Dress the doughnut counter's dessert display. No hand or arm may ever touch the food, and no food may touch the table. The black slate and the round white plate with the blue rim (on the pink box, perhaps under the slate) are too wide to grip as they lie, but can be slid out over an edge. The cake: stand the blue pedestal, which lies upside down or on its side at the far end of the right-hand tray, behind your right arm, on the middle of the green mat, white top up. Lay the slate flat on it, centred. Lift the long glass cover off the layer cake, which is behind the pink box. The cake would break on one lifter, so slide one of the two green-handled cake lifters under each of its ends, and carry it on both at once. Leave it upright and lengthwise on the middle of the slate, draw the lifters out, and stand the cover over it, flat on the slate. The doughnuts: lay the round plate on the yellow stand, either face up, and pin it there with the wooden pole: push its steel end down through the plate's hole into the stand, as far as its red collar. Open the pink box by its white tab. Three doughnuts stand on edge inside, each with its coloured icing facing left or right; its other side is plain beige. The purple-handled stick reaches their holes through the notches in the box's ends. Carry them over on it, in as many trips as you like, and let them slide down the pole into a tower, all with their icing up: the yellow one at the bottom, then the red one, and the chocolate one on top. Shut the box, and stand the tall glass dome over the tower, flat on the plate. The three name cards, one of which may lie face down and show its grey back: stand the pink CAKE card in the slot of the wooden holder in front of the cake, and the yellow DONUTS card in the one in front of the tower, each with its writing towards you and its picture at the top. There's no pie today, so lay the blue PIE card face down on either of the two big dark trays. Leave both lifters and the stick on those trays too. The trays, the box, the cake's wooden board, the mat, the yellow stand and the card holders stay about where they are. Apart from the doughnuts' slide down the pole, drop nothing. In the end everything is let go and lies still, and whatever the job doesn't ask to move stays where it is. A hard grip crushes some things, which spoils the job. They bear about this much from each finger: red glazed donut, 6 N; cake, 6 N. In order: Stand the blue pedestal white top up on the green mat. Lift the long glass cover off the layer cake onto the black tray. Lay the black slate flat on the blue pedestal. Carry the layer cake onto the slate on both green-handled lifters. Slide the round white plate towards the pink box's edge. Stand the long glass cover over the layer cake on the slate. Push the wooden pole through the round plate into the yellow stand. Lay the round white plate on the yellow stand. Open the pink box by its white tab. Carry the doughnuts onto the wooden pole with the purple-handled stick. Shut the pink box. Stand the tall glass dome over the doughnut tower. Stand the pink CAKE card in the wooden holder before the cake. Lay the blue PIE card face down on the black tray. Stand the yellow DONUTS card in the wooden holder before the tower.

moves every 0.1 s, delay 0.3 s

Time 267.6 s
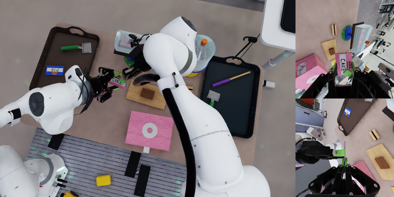C577 R473701313434567466553573543004e550644220 L469705315553572544516440579058e357626211

L497495497
L492488493
L487483489
L483480487
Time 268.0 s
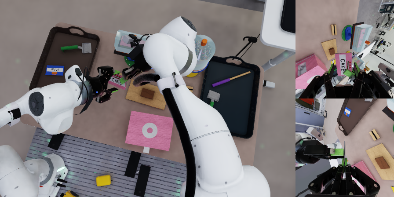C577 R473701312434567466553573543004e550644220 L469704315554572544516440579073e356626210

L483481487
L488486491
L492490493
L497496497
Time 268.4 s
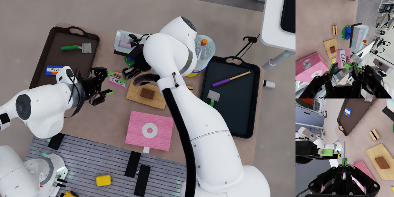C577 R473701313434567466553573543004e550644220 L464697310554572544516440579073e350628204

L498499499
hold
hold
hold
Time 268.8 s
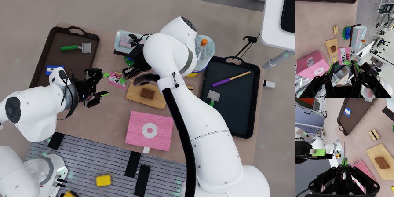C577 R473701313434567466553573543004e550644220 L461693308554572543516441579073e346630199

hold
R500503502502500500496 L497502501499499501500
R499506504504499499496 L494504502499499502500
R498514507509497499496 L488509506498498504500
R497519510512496499496 L484511508497498505500
R497525513515496499496 L479515511496497507500
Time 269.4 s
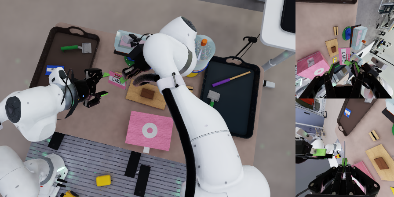C577 R473701313434567467552573544004e550644220 L461694308553573543516441579073e346630199

R497527514517495499496 L478516512496497508500
R497528514518495499496 L476517514496496508500
R497527513518495499496 L476517513496496508500
R497526514518495499496 L476517512495497508500
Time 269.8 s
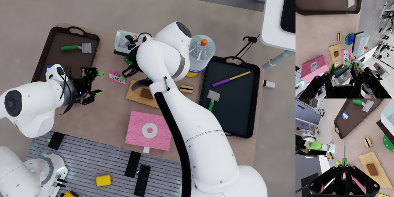C577 R471710319437574477550561561004e548644219 L453700312545579542518447583073e349630198

R497526514518494499496 L477517512495497507500
R497528514518494499496 L477516513496497507500
R496528515518495499496 L476517513496497508500
R495528515518495500496 L476517513495497508500
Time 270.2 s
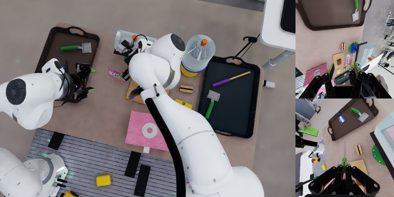C577 R469722325439579493544541580004e546643217 L442707317533586538518455587073e353629199

R495527515518495500496 L477516513495496508500
R497528513515496500496 L477517513496497508500
R497528511513496500496 L477516512496497508500
R498525507509497500496 L477517512496496507500
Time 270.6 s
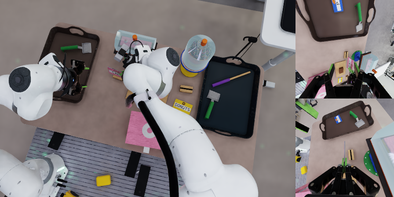C577 R468734332440579510537517591004e543645218 L431715322521592533518463591073e358627203

R500523505505499500496 L476516513496496508500
R500515502 L476517513495497508500
R499510501 L477516513495497508500
R499503500 L477516514496497507500
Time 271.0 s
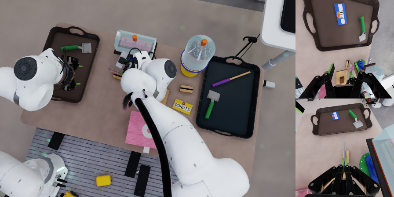C577 R467744336440577519533502594004e541648220 L422721326511595529517470594073e362626207

L477517513496496507500
L476517513495496508500
L476517513495497508500
L477516514496497508500
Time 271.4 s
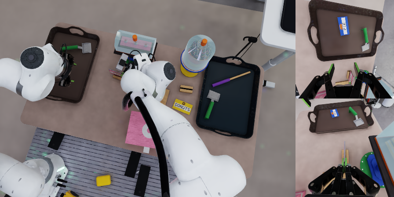C577 R467749336440577520532501595004e540650222 L410730332497598522515479597073e368625216

L476516513496497507500
L476516513495497508500
L476517513495496508500
L479515513496496507500
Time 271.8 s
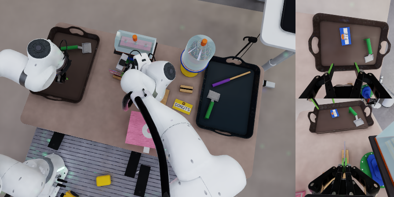C577 R467749336440577520532500595004e540650222 L401737336486598515512486598073e371625224

L483512511497498506500
L485509508497498505500
L492505504498499503500
L494505504499499502500
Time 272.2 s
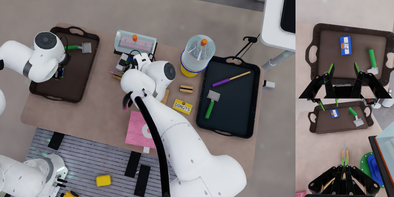C577 R466749336439577520532500595004e540650222 L390744342474596507507495600073e375626236

L493504504499499502500
L492506504
L494505505499500502500
L495504503499500502500
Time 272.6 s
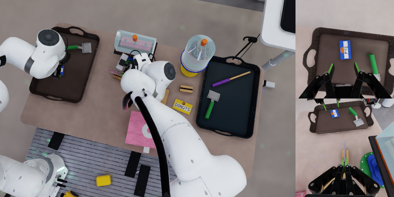C577 R466749336439577520532500595004e540650222 L387746343470595505506497600073e376627240

L497502503
L497502503499499501500
L495503503499499502500
L495504503
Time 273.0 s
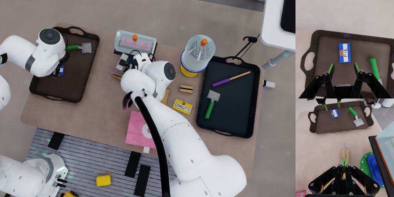C577 R467749336439577520532500595004e540650222 L384749345467594503505499600073e377628243

L498502502
hold
hold
hold
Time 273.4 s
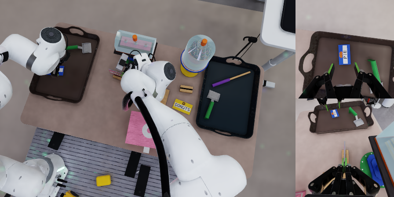C577 R467749336439577520532500595004e540650222 L382750346465594501504500600073e377629245

hold
R500501501
R500502501
R500504501500499501496
R500506501
R500507501
R499507501
R498504501
R500505501
